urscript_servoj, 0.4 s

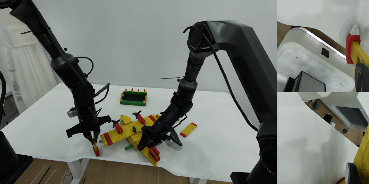R joints 25 140 -54 76 47 99, 180 -40 43, -40 58 -71, -41 58 71, 30. L joints -43 108 -33 5 18 -85, 165 145 84, 0 -1 -100, 59 -81 1, 7. Camera -175 -57 511, 85 9 -52, 11 -99 0
servoj([0.4400, 2.4468, -0.9346, 1.3193, 0.8131, 1.7256]) # right
rq_move(178) # right
servoj([-0.7455, 1.8818, -0.5677, 0.0874, 0.3175, -1.4855]) # left
rq_move(238) # left

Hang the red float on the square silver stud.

rq_move(255) # right
servoj([-0.7519, 1.8884, -0.5926, 0.0796, 0.3483, -1.4797]) # left
rq_move(255) # left
